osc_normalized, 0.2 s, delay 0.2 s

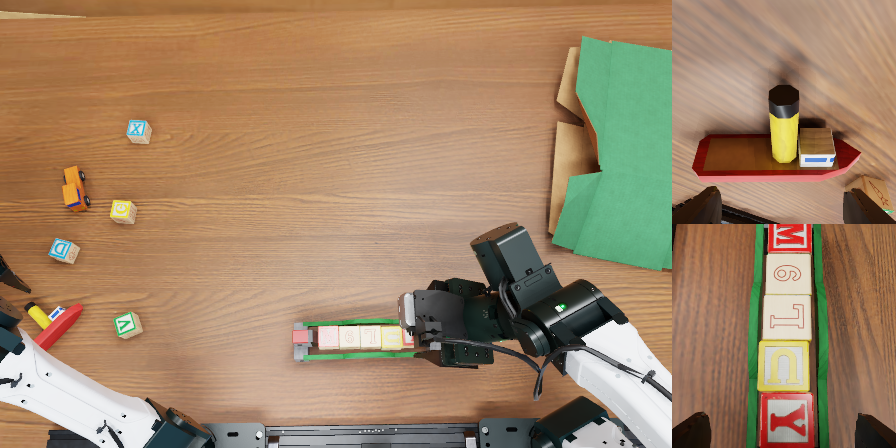R 149 -68 117, 0 62 -78, 100 0 0, 58. L 209 522 80, -25 -29 -92, 73 -68 1, 49. Camera 37 37 882, 33 1 -94, -2 -100 -1

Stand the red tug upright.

[0.000, 0.000, 0.000, 0.000, 0.000, 0.000, -0.19, 0.000, 0.000, 0.000, 0.000, 0.000, 0.000, 0.00]
